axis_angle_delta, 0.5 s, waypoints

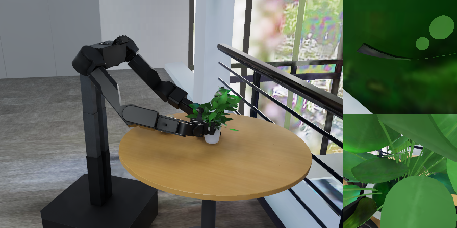R 593 12 115, 34 93 -13, 94 -34 3, 100. L 600 46 41, 56 -83 -7, -83 -56 0, 100. Camera 999 -1660 797, -33 88 -34, 94 35 0

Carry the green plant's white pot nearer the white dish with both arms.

right position: -1.8 -4.9 -1.1; rotation: -0.68 0.53 -0.50 2.2; gripper: 10.0
left position: 0.1 0.2 -0.1; rotation: -0.54 -0.84 0.01 0.3
